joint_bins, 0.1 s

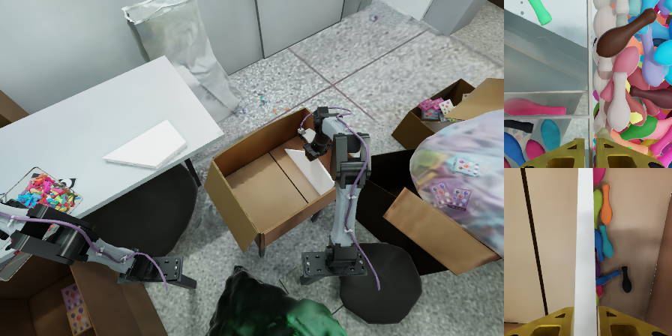R joints 0 134 97 -54 -5 -30, 432 -300 -18, -1 8 -100, 50 -86 -8, 9. L joints 72 97 91 -69 3 14, 122 652 195, 13 23 -96, 85 -53 -1, 2. Camera -127 -48 988, 46 0 -89, -3 -100 -2

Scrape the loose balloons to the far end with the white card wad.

127 129 129 128 128 127 0 128 128 128 128 128 128 0
